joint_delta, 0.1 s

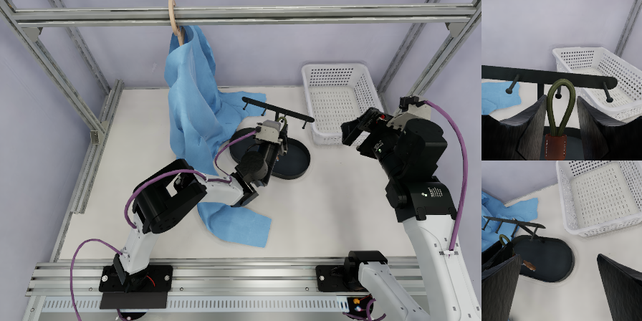R joints 0 47 53 -22 -1 20, 303 -290 307, 96 3 -28, -7 -93 -35, 84. L joints -56 122 67 72 -34 2, 398 -109 208, 91 -34 24, -37 -92 13, 33. Camera -109 -2 855, 51 1 -86, 0 -100 -1

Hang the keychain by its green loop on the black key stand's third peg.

L504507506489494499493
